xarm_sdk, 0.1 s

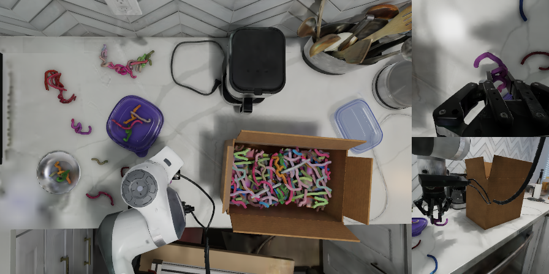R 445 259 75, -1 0 -100, -15 99 0, 25. Camera 542 154 967, 3 -2 -100, 15 -99 3
arm.set_servo_cartesian([444.9, 259.3, 75.0, 179.7, -0.3, -171.6])
arm.set_gripper_position(249)

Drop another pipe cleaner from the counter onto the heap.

arm.set_servo_cartesian([439.8, 240.3, 159.5, 179.9, -0.1, -171.0])
arm.set_gripper_position(1)
